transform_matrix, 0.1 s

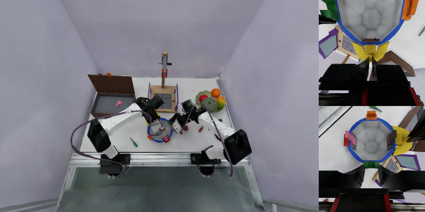R 218 -79 125, -11 74 -67, 67 55 50, 44. L 255 68 167, 13 -17 -98, -52 83 -21, 8. Camera -132 25 973, 50 -2 -87, -1 -100 2
right matrix: -0.735 0.670 -0.106 0.218 0.393 0.548 0.739 -0.079 0.554 0.501 -0.665 0.125; gripper: 0.044
left matrix: -0.844 -0.521 0.127 0.255 -0.536 0.827 -0.170 0.068 -0.017 -0.212 -0.977 0.167; gripper: 0.008

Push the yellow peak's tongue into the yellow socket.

right matrix: -0.750 0.657 -0.077 0.226 0.390 0.533 0.751 -0.076 0.534 0.533 -0.656 0.129; gripper: 0.000
left matrix: -0.856 -0.514 0.054 0.239 -0.513 0.832 -0.213 0.055 0.065 -0.210 -0.975 0.160; gripper: 0.000
